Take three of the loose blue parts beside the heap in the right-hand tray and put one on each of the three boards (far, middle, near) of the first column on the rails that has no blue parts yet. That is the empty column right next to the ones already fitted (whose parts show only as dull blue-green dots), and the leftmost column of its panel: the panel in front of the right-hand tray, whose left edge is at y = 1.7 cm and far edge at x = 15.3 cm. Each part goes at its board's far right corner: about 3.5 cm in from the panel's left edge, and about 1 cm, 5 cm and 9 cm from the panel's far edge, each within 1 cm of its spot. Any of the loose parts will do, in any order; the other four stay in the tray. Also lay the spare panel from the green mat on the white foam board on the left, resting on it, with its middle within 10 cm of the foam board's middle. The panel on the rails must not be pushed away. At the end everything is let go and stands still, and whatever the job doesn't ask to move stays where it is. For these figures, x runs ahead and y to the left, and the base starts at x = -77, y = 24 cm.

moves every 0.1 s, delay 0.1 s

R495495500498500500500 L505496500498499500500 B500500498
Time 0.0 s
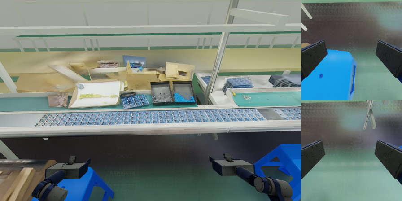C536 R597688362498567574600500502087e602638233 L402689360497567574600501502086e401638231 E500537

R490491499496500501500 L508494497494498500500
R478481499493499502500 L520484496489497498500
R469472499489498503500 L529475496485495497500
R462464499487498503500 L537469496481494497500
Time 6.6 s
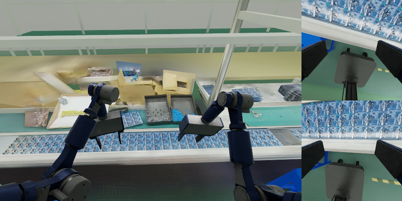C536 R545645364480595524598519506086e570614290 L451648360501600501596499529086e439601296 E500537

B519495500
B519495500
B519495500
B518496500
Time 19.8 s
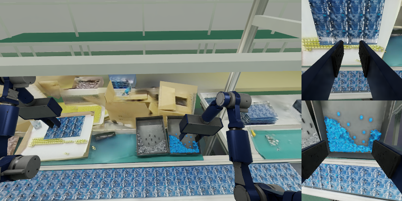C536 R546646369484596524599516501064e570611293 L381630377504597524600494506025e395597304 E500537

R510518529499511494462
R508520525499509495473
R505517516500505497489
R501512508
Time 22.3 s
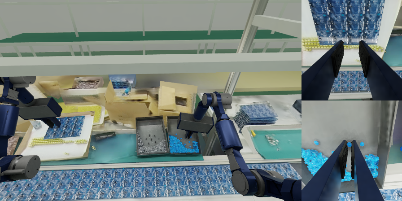C536 R550657382495597523599508487006e569605298 L381630377504597524600494506025e395597304 E500537

R486490459494495498500
R482499448492494498500
R481506444491493498500
R482511444490492497500
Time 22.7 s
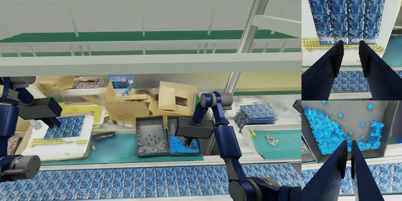C536 R544653364496599514600505494006e566609293 L381630377504597524600494506025e395597304 E500537

R487522454492493498500
R491531462493494498500
R495525475495497499500
R497516487497498500500
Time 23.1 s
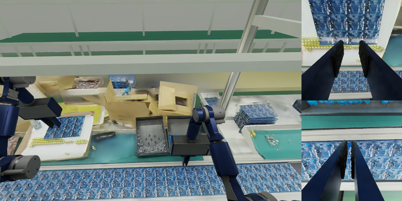C536 R539663344499600501600501503006e564616285 L381630377504597524600494506025e395597304 E500537

R499508494
R500502498
hold
hold
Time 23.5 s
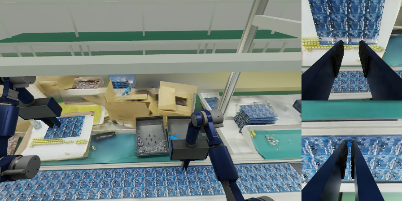C536 R539666342499600500600501504006e564617283 L381630377504597524600494506025e395597304 E500537

hold
R498505501
R497509502
R498510501
R499510501500500499500
R499508500
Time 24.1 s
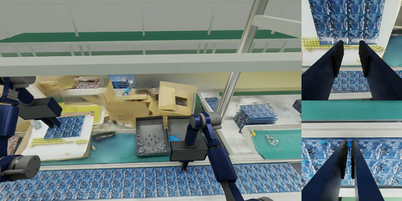C536 R538669343499600500600501504006e564617282 L381630377504597524600494506025e395597304 E500537

R499505499
R500502500500500500514
R500500500500500500507
hold
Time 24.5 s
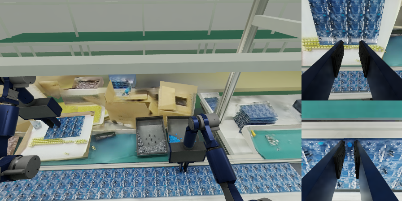C536 R538671343500600500600500504015e564618282 L381630377504597524600494506025e395597304 E500537

hold
hold
hold
R500493500
R500486500
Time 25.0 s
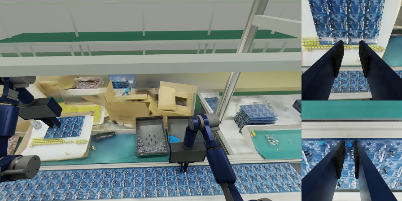C536 R538671343500600500600500504014e564617282 L381630377504597524600494506025e395597304 E500537

R504471510503500501504
R509460520506501501500
R516465536510501501500
R523473548511500502500
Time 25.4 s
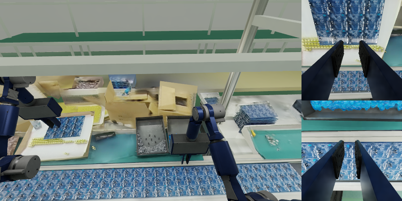C536 R541657351498600508600501504017e565614288 L381630377504597524600494506025e395597304 E500537

R526484552510500502500
R528492555509501501500
R526500551507501501500
R522503546506501501500
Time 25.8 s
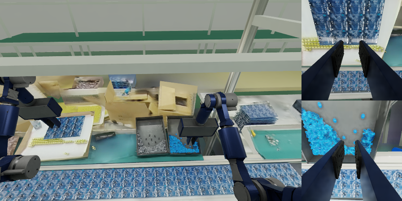C536 R551653372496598520600503504017e571610295 L381630377504597524600494506025e395597304 E500537

R513509528503500501500
R505513512
R501509504
hold
